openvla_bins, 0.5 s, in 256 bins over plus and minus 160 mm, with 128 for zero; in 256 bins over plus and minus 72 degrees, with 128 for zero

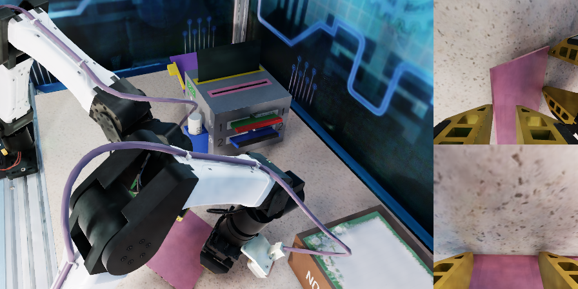R 0 208 730, -36 56 74, -42 61 -67, 55. L -83 140 724, 31 80 51, 84 2 -54, 18. Camera 658, 3 -74 -67

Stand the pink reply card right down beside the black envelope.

128 128 128 128 128 128 148 128 128 128 128 128 128 49
